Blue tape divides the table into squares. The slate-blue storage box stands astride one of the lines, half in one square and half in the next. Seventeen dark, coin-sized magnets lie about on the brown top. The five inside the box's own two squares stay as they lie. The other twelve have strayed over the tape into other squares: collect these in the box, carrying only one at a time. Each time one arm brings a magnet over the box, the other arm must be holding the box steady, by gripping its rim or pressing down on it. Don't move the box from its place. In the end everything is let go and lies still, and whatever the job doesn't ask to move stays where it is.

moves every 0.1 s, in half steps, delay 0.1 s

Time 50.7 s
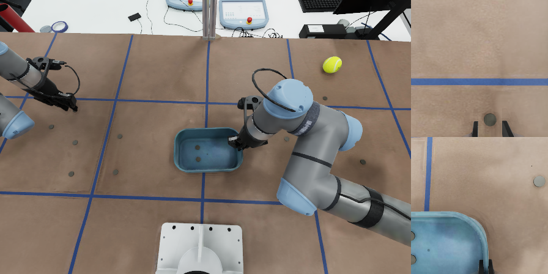C569 R529648294490600499599510503008 L359658341500600499600500495035

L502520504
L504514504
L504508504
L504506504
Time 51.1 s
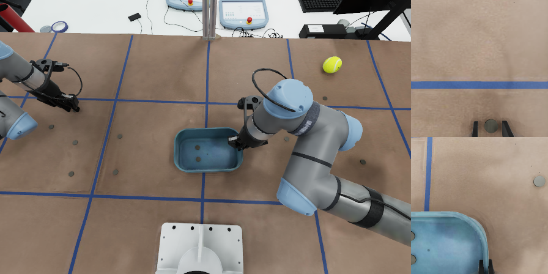C569 R529648294490600499599510503008 L359661342500600499600500495035

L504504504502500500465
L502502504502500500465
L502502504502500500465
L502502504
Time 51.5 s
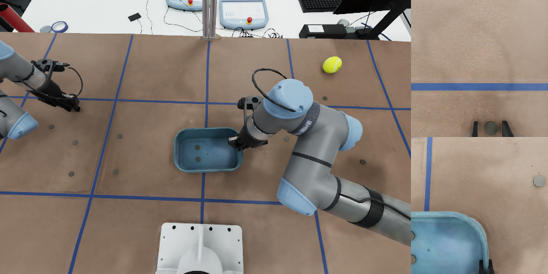C569 R529648294490600499599510503008 L359661342500600500600500495030

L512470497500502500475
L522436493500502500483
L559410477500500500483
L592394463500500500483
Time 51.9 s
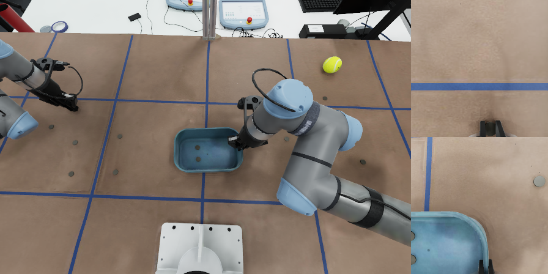C569 R529648294490600499599510503008 L360658342499600500600501495018

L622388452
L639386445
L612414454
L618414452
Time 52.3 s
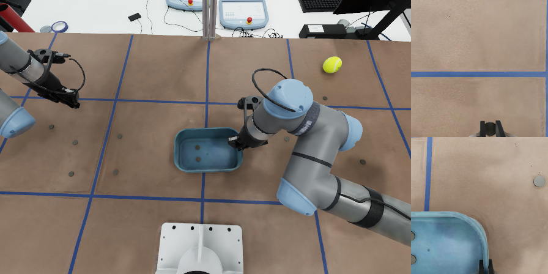C569 R529648294490600499599510503008 L373646337500600500600500495018

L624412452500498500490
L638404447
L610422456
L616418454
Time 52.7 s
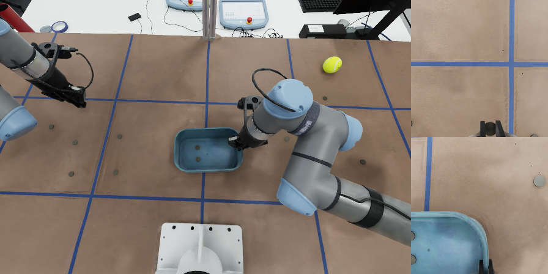C569 R529648294490600499599510503008 L387635332499600500600501496018

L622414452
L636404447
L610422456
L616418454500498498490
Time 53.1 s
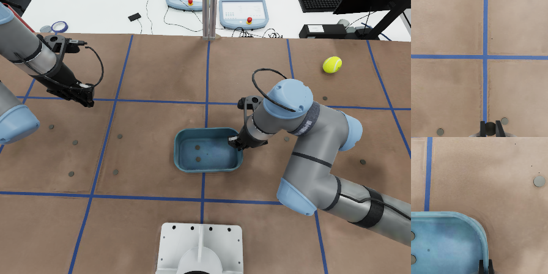C569 R529648294490600499599510503008 L402625327499600500600501496018

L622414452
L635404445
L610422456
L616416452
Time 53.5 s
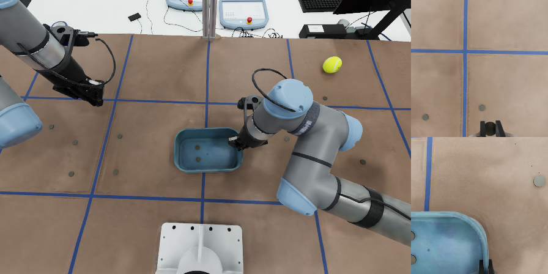C569 R529648294490600499599510503008 L416615321500600500600500497018

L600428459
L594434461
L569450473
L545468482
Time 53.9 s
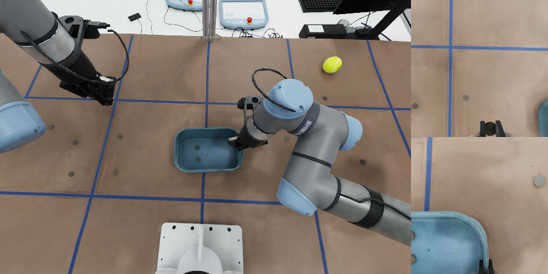C569 R529648294490600499599510503008 L429607316500600500600500497018

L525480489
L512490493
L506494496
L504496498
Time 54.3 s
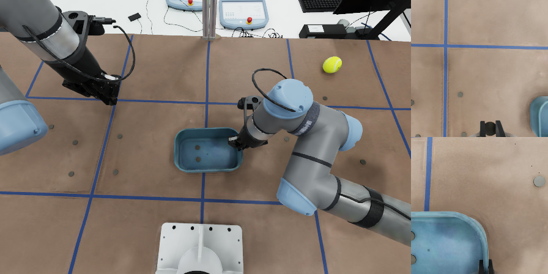C569 R529648294490600499599510503008 L433604315500600500600500497018

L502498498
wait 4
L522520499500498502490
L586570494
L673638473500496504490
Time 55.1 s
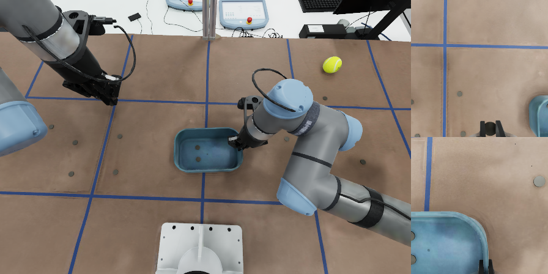C569 R529648294490600499599510503008 L434604314500600500600500497018

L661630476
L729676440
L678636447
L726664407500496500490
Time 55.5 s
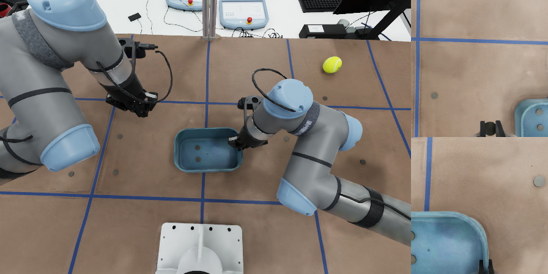C569 R529648294490600499599510503008 L454620311499600500600501499018

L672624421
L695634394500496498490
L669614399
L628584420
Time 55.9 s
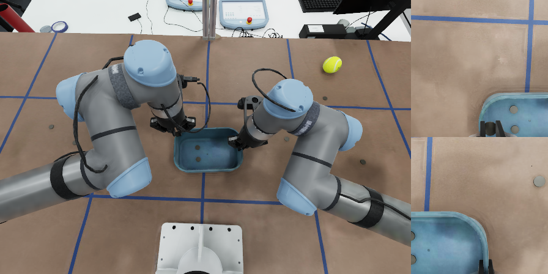C569 R529648294490600499599510503008 L477636301499600500600501500018

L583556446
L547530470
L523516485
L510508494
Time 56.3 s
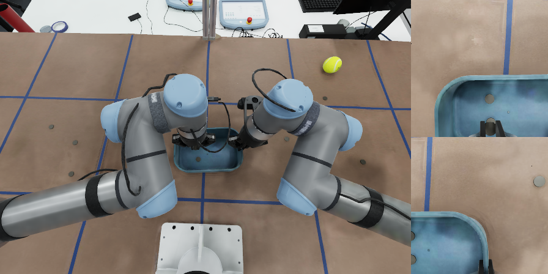C569 R529648294490600499599510503008 L489644293499600500600501501018

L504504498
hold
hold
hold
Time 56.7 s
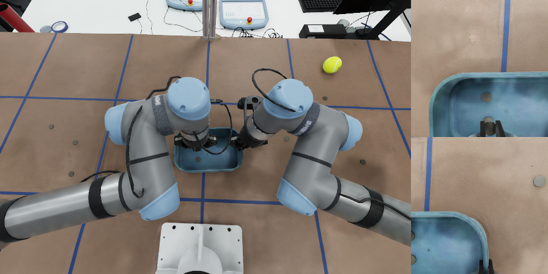C569 R529648294490600499599510503008 L490645293499600500600501501018

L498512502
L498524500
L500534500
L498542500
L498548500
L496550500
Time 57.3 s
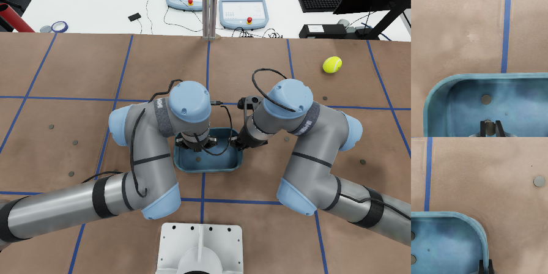C569 R529648294490600499599510503008 L491649293500600500600500501018

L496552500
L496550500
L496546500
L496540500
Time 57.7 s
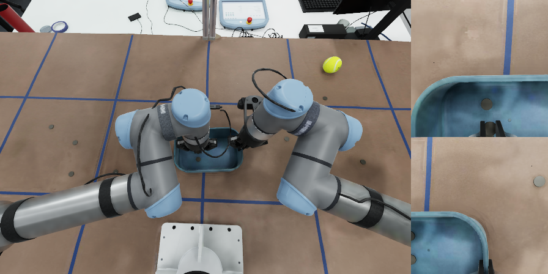C569 R529648294490600499599510503008 L491654293500600500600500501018

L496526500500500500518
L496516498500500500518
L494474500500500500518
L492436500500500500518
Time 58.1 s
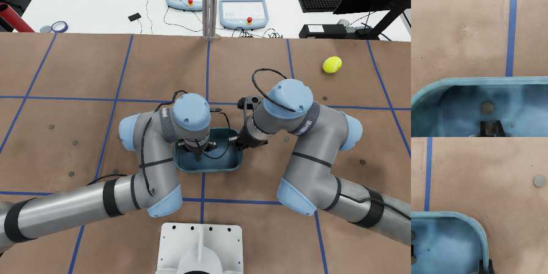C569 R529648294490600499599510503008 L491658293500600500600500500018

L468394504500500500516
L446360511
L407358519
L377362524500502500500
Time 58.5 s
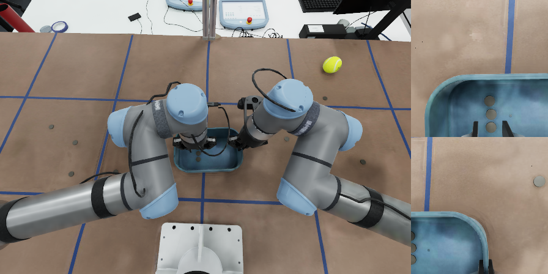C569 R529648294490600499599510503008 L488647293500600500600500500035

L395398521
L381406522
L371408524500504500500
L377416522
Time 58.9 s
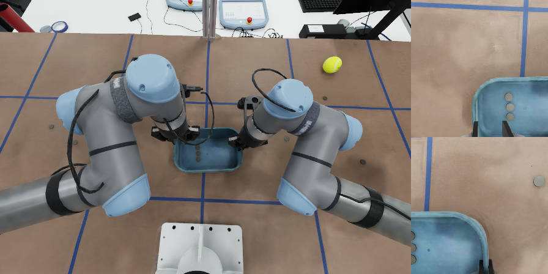C569 R529648294490600499599510503007 L475634296500600500600500500035

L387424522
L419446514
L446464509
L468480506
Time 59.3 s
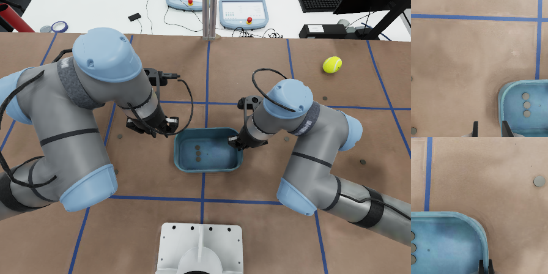C569 R529648294490600499599510503007 L462625298500600500600500498035

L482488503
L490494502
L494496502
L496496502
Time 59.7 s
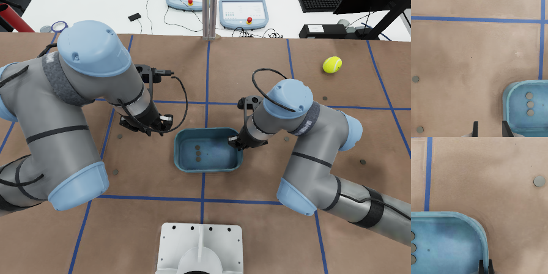C569 R529648294490600499599510503007 L460623298500600500600500498035

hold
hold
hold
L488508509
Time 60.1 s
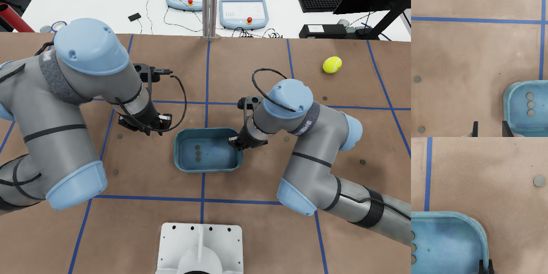C569 R529648294490600499599510503007 L459623299500600500600500498035

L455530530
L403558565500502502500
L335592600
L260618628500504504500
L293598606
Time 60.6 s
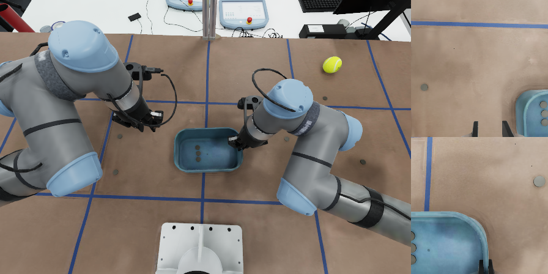C569 R529648294490600499599510503007 L449628305499600500600501498035

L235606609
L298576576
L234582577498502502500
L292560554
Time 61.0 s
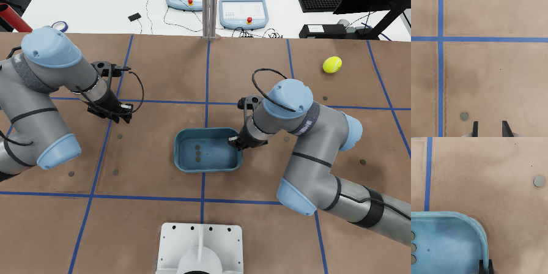C569 R529648294490600499599510503007 L421640318498600500600502497035

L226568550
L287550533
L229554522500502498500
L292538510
